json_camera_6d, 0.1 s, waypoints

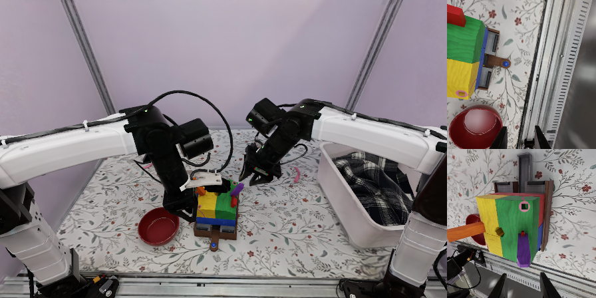R 66 87 599, -45 66 60, 88 41 21, 33. L -78 156 511, 25 84 48, 15 45 -88, 28. Camera 649, -1 -77 -64
{"right": {"position": [0.066, 0.087, 0.599], "rotation": [0.109, -0.628, 0.770, 0.885, 0.414, 0.213], "gripper": 0.033}, "left": {"position": [-0.078, 0.156, 0.511], "rotation": [0.956, -0.292, 0.017, 0.153, 0.451, -0.879], "gripper": 0.028}}

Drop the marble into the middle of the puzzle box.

{"right": {"position": [0.066, 0.088, 0.599], "rotation": [0.106, -0.624, 0.774, 0.887, 0.412, 0.211], "gripper": 0.034}, "left": {"position": [-0.071, 0.172, 0.523], "rotation": [0.974, -0.056, -0.219, -0.153, 0.547, -0.823], "gripper": 0.026}}
